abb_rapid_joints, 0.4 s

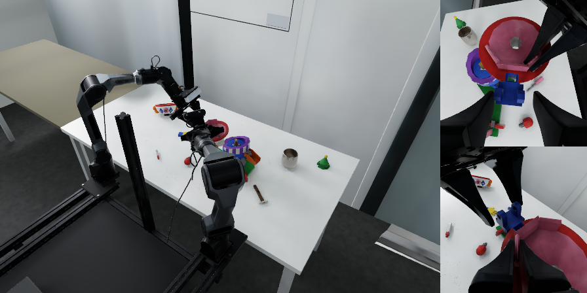R joints 54 71 -42 -73 15 69, 265 -31 259, 72 52 -46, 65 -73 19, 5. L joints -25 89 -79 -38 61 83, 294 30 268, 13 -63 -77, -99 0 -17, 51. Camera -458 -636 948, 63 45 -63, 59 -81 1
T_ROB_R: MoveAbsJ [54.0,70.8,-42.4,-72.9,15.3,68.6], vmax, fine, tool0;
T_ROB_R: g_MoveTo 4.8;
T_ROB_L: MoveAbsJ [-24.8,88.7,-78.9,-37.7,61.0,83.0], vmax, fine, tool0;
T_ROB_L: g_MoveTo 50.6;

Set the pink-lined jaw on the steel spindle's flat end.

T_ROB_R: MoveAbsJ [54.7,71.0,-42.5,-72.7,17.3,69.4], vmax, fine, tool0;
T_ROB_R: g_MoveTo 0.0;
T_ROB_L: MoveAbsJ [-24.0,87.9,-78.9,-37.2,60.9,84.1], vmax, fine, tool0;
T_ROB_L: g_MoveTo 49.3;
